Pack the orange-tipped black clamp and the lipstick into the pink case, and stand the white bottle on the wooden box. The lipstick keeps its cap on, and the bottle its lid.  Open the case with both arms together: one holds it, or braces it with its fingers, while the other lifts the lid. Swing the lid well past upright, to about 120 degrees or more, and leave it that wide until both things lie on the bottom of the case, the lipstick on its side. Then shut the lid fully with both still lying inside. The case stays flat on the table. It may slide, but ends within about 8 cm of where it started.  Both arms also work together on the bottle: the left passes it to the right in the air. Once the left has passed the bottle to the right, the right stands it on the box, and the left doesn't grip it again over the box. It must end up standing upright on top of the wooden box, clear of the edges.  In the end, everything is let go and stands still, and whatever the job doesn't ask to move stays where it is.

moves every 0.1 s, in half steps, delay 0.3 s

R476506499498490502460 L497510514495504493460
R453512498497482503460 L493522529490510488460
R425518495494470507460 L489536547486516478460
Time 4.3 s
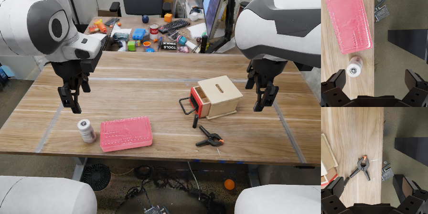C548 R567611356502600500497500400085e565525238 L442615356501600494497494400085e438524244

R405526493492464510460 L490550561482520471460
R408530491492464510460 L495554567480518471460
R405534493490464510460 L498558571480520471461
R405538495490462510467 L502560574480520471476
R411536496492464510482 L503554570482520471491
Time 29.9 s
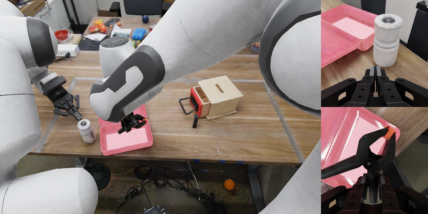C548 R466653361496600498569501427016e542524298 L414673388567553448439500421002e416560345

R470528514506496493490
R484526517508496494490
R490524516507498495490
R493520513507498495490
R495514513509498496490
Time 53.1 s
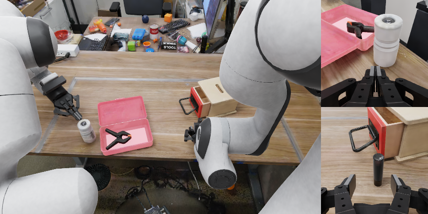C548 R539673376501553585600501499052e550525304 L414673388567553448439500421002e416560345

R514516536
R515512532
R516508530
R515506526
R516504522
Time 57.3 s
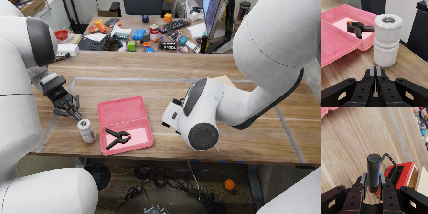C548 R521656381497566575537431562017e557519290 L414673388567553448439500421002e416560345

R442482485492458463490
R440486484494458464490
R440488486492456463490
R438492486492456463490
R437496488491456465490
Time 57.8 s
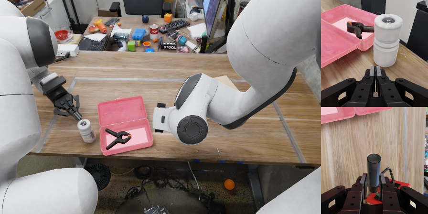C548 R513654380496569572501428569017e556519290 L414673388567553448439500421002e416560345

R437500488491456465490
R437502488491456465490
R437504488491456465490
R437504488491454465490
R435504487491454467490
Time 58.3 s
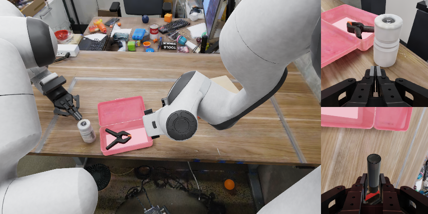C548 R505654378494572569466434566017e555520291 L414673388567553448439500421002e416560345

R435504489491454467490
R435504489491454467490
R435506489493452468490
R439506488492454472490
R443506489493460476490
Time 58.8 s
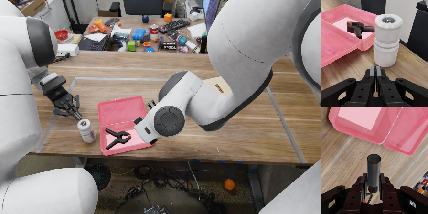C548 R498655377493575565434447554017e552521294 L414673388567553448439500421002e416560345

R449504491492466480490
R457500492495476487490
R459498491494478488490
R461498491494478490490
R461498491494476488490
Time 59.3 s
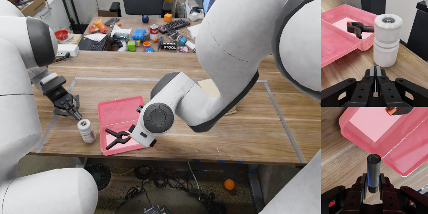C548 R491658377492578562416461538017e549522297 L414673388567553448439500421002e416560345

R459498491494476488490
R461496491496480491490
R465494492495486495490
R469492491494490499490
R473490492496494501490
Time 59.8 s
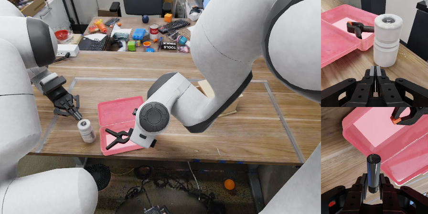C548 R489659376492579561409469528017e548523299 L414673388567553448439500421002e416560345

R475490492496494501490
R477490493496496501490
R477490493496496501490
R477490493495496503490
R477490493495496503490
R477488495495496503490
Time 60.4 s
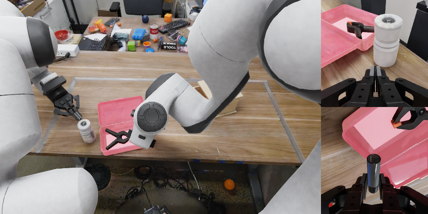C548 R488660376492579560408471526017e547523299 L414673388567553448439500421002e416560345

R477488495495496503490
R477488495495496503490
R477490493495496503490
R477490493495496503490
R480490496
R483492494
R485492495
R485492495
R485492495
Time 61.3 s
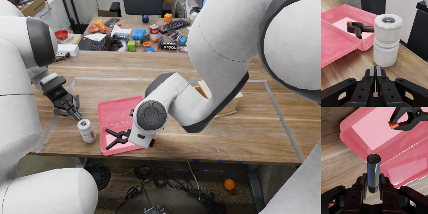C548 R487659376491580560408470526017e547523299 L414673388567553448439500421002e416560345

R485492495
R485492495
R485492495
R487492495
R492494498
R496496499
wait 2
R490504498500486490490
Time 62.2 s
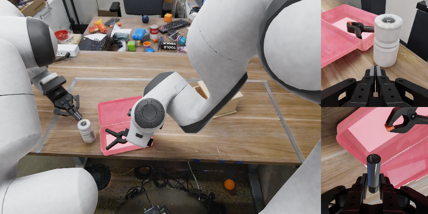C548 R485659375489580558408470525017e547523299 L414673388567553448439500421002e416560345

R480510496500472482490
R470520495499460475490
R466528496498456473490
R470534497498458473490
R476536499499462475490
R480534500499468479490
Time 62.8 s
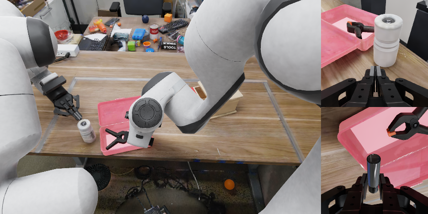C548 R482660374488581557402480508017e546524301 L414673388567553448439500421002e416560345

R485524501499478487490
R489520502498482489490
R493518503500482490490
R494518501501478488490
R494520501501478488490
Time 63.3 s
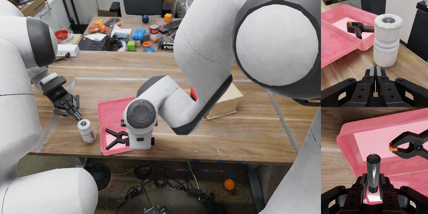C548 R479665374488583554401493489017e542527305 L414673388567553448439500421002e416560345

R496518501500480490490
R497512503501488494490
R497508503500492498490
R499504504
hold
